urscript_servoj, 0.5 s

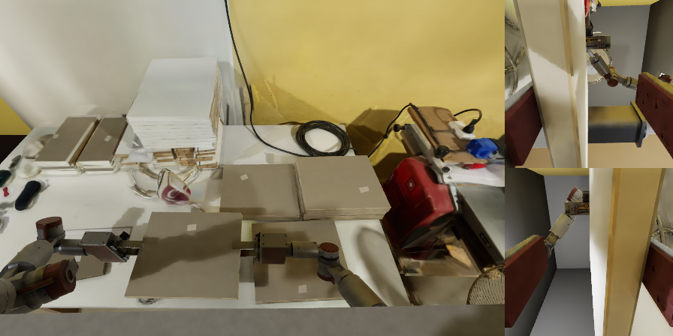R joints 112 -94 -107 -34 102 75 -35, 362 58 155, 4 100 -2, 0 -2 -100, 55. L joints -112 -76 69 -29 -77 114 39, 371 371 157, -4 -100 0, 0 0 100, 56. Torso joints 359. Base. Head 0 50. Camera 58 3 925, 65 0 -76, -2 -100 -1
servoj([1.9585, -1.6461, -1.8617, -0.5887, 1.7801, 1.3086, -0.6062]) # right
rq_move(88) # right
servoj([-1.9578, -1.3218, 1.2004, -0.5091, -1.3402, 1.9962, 0.6791]) # left
rq_move(85) # left
set_torso([0.359])
set_base([0.000, 0.000, 0.0000])
set_head([-0.0002, 0.8720])

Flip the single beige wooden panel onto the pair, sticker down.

servoj([1.9527, -1.6378, -1.8586, -0.5986, 1.7833, 1.3165, -0.6012]) # right
rq_move(162) # right
servoj([-1.9312, -1.3421, 1.1770, -0.5877, -1.3419, 2.0059, 0.6291]) # left
rq_move(159) # left
set_base([0.000, 0.000, 0.0002])
set_head([0.0000, 0.8695])
